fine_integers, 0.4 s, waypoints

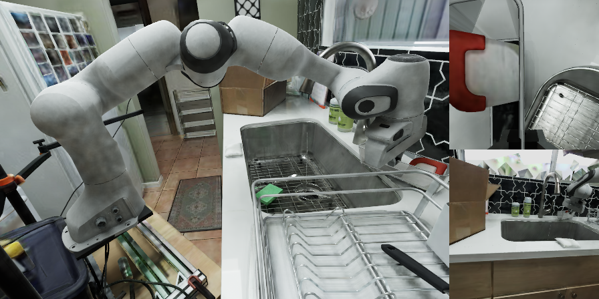R 585 -555 320, 18 -6 -98, -93 32 -19, 2. Camera -111 -625 677, 60 67 -44, 70 -71 -12
58455,-55483,31952,-17516,24574,-2350,233

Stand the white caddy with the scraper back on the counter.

58765,-55968,30742,-17506,24640,-2371,0
